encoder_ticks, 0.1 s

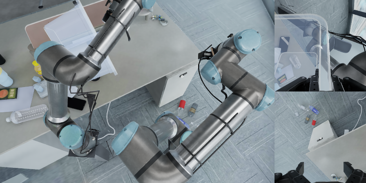R joints 44 -127 110 -95 -71 -42, 372 -373 433, 48 -3 -88, 1 100 -3, 88. L joints 53 -64 42 -8 -90 -126, 373 187 485, -70 52 -50, -67 -22 71, 23. Camera -167 -43 1093, 45 3 -89, 6 -100 0
2553,604,3301,962,1237,1574,88,2650,1321,2529,1954,1019,619,23

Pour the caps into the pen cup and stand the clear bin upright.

2553,604,3301,962,1237,1574,88,2669,1288,2476,1930,976,682,0
